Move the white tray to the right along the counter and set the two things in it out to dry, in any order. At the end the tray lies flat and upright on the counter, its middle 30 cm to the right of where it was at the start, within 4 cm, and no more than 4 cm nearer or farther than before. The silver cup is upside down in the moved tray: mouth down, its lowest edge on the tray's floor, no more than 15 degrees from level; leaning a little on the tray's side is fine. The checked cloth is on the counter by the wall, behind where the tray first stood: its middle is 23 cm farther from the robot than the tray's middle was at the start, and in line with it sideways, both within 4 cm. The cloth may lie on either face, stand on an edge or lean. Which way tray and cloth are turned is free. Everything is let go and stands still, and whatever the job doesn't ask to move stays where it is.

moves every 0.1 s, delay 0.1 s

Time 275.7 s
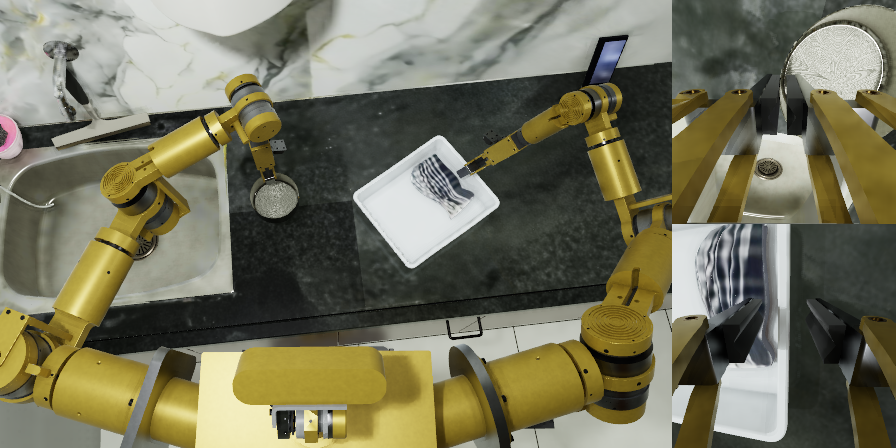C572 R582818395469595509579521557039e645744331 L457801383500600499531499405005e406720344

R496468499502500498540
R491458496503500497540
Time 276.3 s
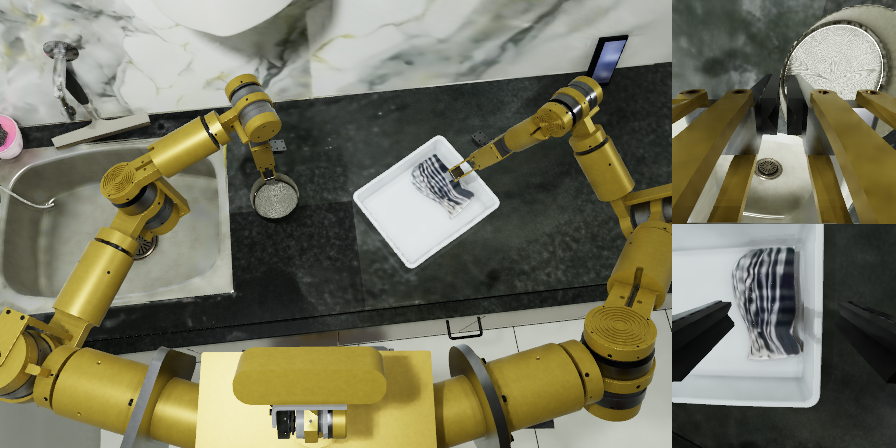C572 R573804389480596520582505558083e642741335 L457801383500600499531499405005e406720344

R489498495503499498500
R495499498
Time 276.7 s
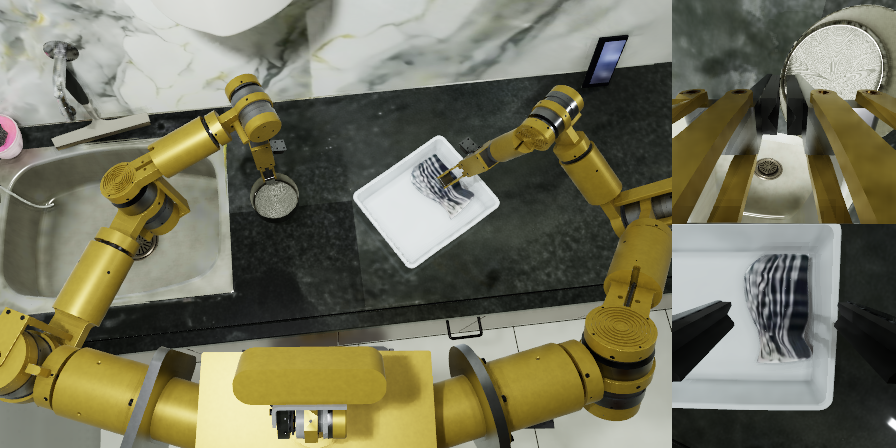C572 R569803388483595524581500558083e639741336 L457801383500600499531499405005e406720344

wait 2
R502506498500499501500
R503511495501498501500
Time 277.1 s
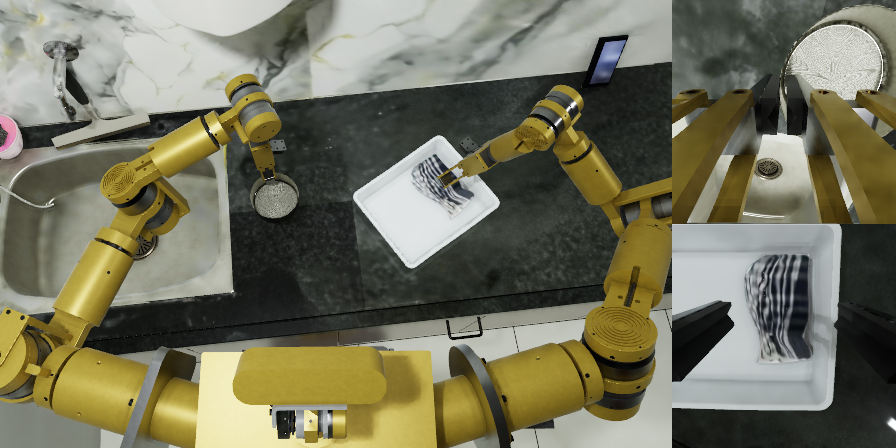C572 R568803388481595525581500559083e639742335 L457801383500600499531499405005e406720344

R508523488502497501500
R510533484502495502500
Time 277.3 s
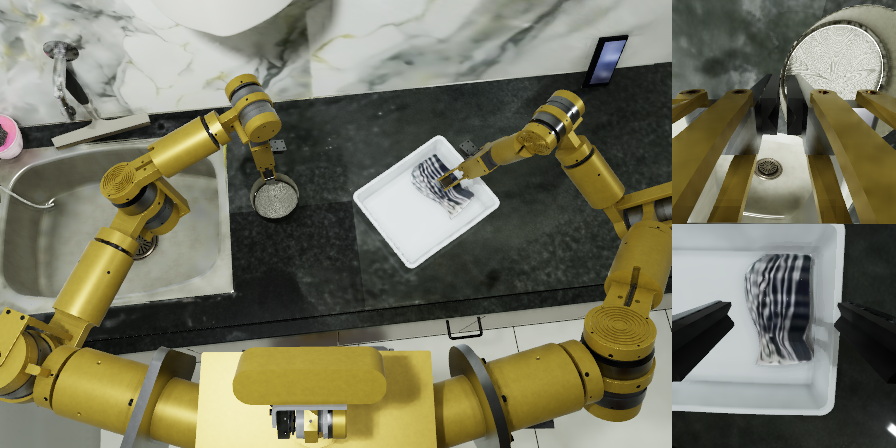C572 R569806386479594527579500561083e643743332 L457801383500600499531499405005e406720344

R510536487501497501500
R508536491
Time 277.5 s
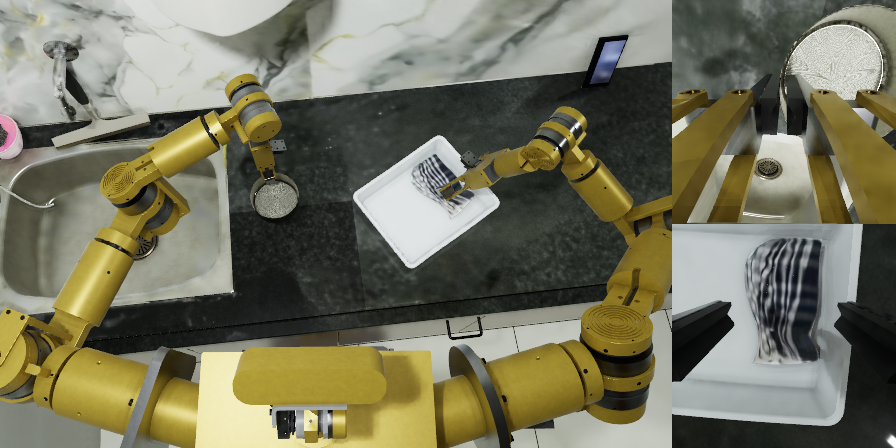C572 R571814383477594527577500563083e648746328 L457801383500600499531499405005e406720344

R504532494
R502527497
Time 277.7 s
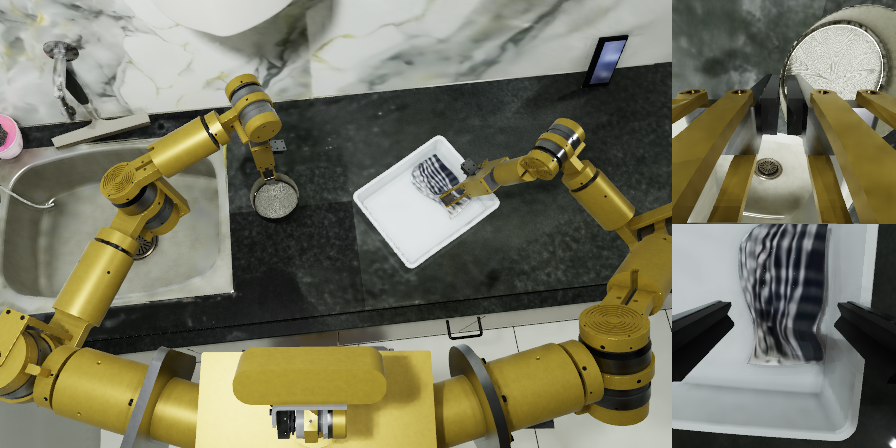C572 R571820383477594527577500563083e649748325 L457801383500600499531499405005e406720344

R501520498
R501514498
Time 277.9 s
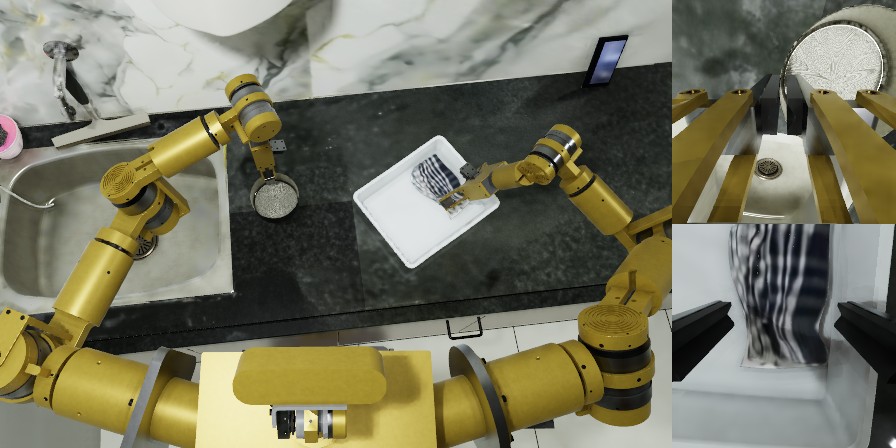C572 R572824383478594527577500563083e649750324 L457801383500600499531499405005e406720344

R500511498
R500510499
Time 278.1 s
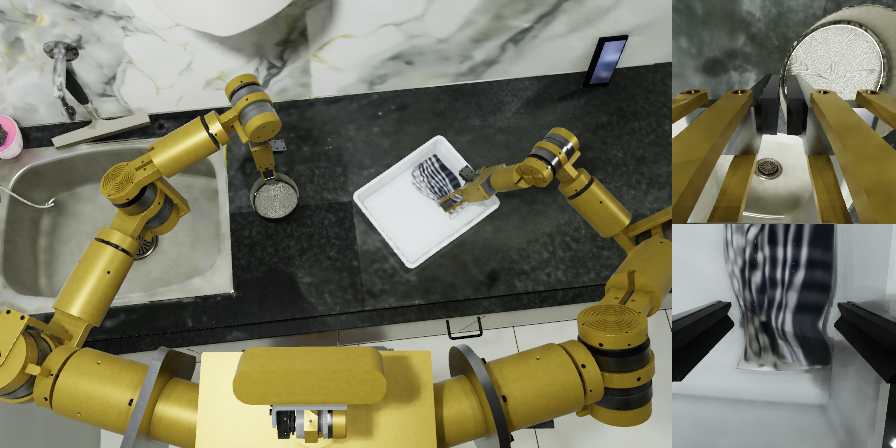C572 R572827383478594527577500563083e649751323 L457801383500600499531499405005e406720344

R500505499500499500486
R500501499499499500486
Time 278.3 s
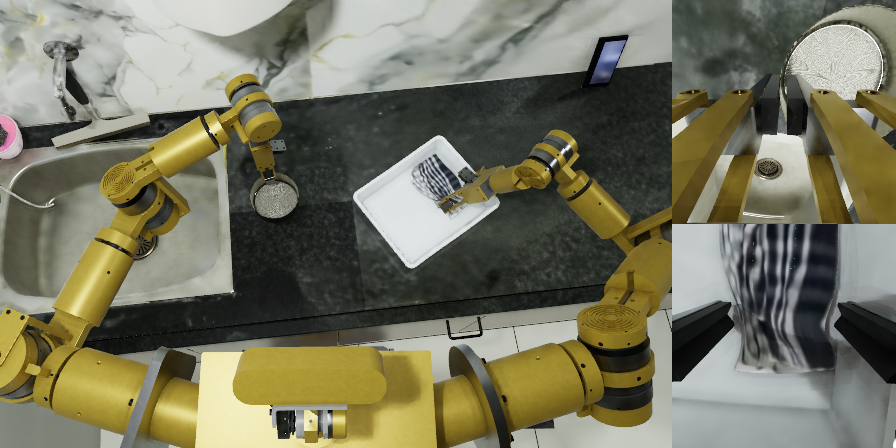C572 R572828383478594527577500564080e649751323 L457801383500600499531499405005e406720344

R500499500500500500478e501494503
R500497500500500500487e502493503
